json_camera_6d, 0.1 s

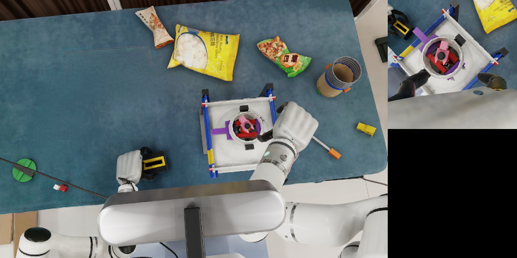R 183 -11 802, -34 -4 94, 62 -76 19, 74, tips -1 85 134, -11 149 148, -18 69 92, -34 75 80, -50 77 69. L -137 117 1098, 62 3 78, -23 -95 22, 68, tips 1 85 131, 16 145 147, 21 69 88, 37 74 78, 53 78 69. Camera 1119, 0 -23 -97
{"right": {"position": [0.183, -0.011, 0.802], "rotation": [-0.704, -0.653, -0.281, 0.624, -0.757, 0.194], "gripper": 0.074, "thumb": [-0.001, 0.085, 0.134], "index": [-0.011, 0.149, 0.148], "middle": [-0.018, 0.069, 0.092], "ring": [-0.034, 0.075, 0.080], "little": [-0.050, 0.077, 0.069]}, "left": {"position": [-0.137, 0.117, 1.098], "rotation": [-0.748, 0.321, 0.582, -0.234, -0.947, 0.221], "gripper": 0.068, "thumb": [0.001, 0.085, 0.131], "index": [0.016, 0.145, 0.147], "middle": [0.021, 0.069, 0.088], "ring": [0.037, 0.074, 0.078], "little": [0.053, 0.078, 0.069]}}

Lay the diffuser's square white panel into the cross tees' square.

{"right": {"position": [0.218, -0.019, 0.794], "rotation": [-0.717, -0.662, -0.219, 0.625, -0.749, 0.219], "gripper": 0.037, "thumb": [0.000, 0.094, 0.126], "index": [-0.012, 0.134, 0.148], "middle": [-0.018, 0.069, 0.092], "ring": [-0.034, 0.075, 0.080], "little": [-0.050, 0.077, 0.069]}, "left": {"position": [-0.131, 0.122, 1.096], "rotation": [-0.746, 0.307, 0.591, -0.215, -0.951, 0.223], "gripper": 0.022, "thumb": [0.001, 0.085, 0.132], "index": [0.016, 0.144, 0.147], "middle": [0.020, 0.069, 0.088], "ring": [0.037, 0.074, 0.078], "little": [0.053, 0.078, 0.069]}}
